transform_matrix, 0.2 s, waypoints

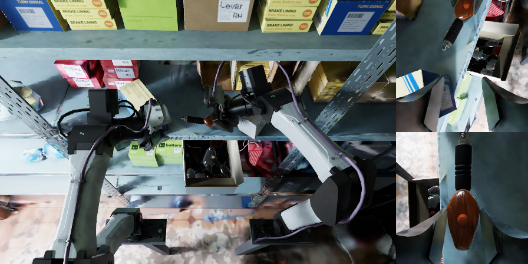R 307 -14 54, 17 79 -59, 98 -7 18, 45. L 239 136 108, 42 -78 -45, -90 -33 -27, 53. Camera -119 41 679, 52 -1 -85, 0 -100 1
right matrix: -0.105 0.980 0.166 0.307 0.605 -0.070 0.793 -0.014 0.790 0.184 -0.585 0.054; gripper: 0.045
left matrix: -0.065 -0.903 0.424 0.239 -0.527 -0.330 -0.783 0.136 0.847 -0.275 -0.454 0.108; gripper: 0.053

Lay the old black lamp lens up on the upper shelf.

right matrix: -0.261 0.960 0.105 0.290 0.518 0.048 0.854 -0.012 0.815 0.277 -0.510 0.075; gripper: 0.020
left matrix: -0.219 -0.921 0.323 0.241 -0.496 -0.180 -0.849 0.116 0.840 -0.346 -0.417 0.111; gripper: 0.050
